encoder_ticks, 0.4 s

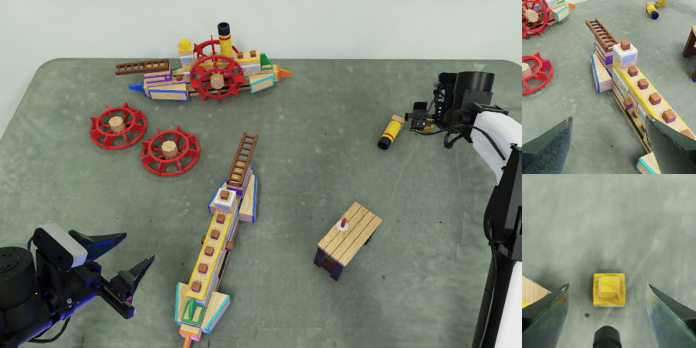R joints -10 135 107 -15 -6 -3, 619 -406 50, 69 -5 -72, -7 -100 0, 59. L joints -13 31 24 -21 21 12, 231 186 170, 71 -53 -46, -60 -80 0, 59. Camera -7 -8 715, 57 0 -82, 1 -100 0
1932,3586,3267,1876,1982,2009,59,1901,2401,2324,1808,2286,2188,59

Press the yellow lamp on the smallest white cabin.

1932,3588,3267,1877,1983,2010,60,1905,2399,2327,1812,2293,2189,60
